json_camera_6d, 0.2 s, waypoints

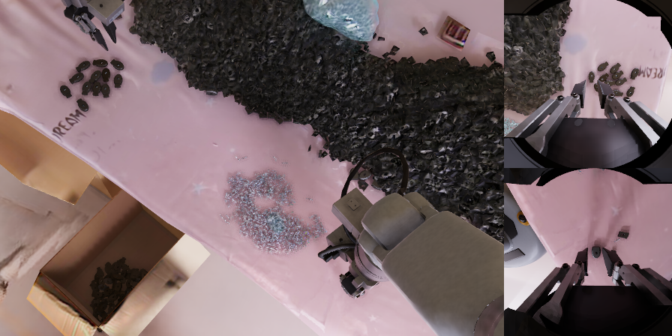R 178 201 943, -1 42 91, 80 -54 25, 28. L -279 -245 1081, 16 52 84, -60 73 -34, 23. Camera 953, 0 -42 -91
{"right": {"position": [0.178, 0.201, 0.943], "rotation": [-0.595, -0.731, 0.334, 0.803, -0.538, 0.255], "gripper": 0.028}, "left": {"position": [-0.279, -0.245, 1.081], "rotation": [0.787, 0.450, -0.422, -0.597, 0.728, -0.337], "gripper": 0.023}}

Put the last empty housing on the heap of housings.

{"right": {"position": [0.181, 0.202, 0.943], "rotation": [-0.597, -0.729, 0.334, 0.802, -0.544, 0.247], "gripper": 0.000}, "left": {"position": [-0.279, -0.245, 1.081], "rotation": [0.782, 0.457, -0.424, -0.604, 0.725, -0.331], "gripper": 0.023}}
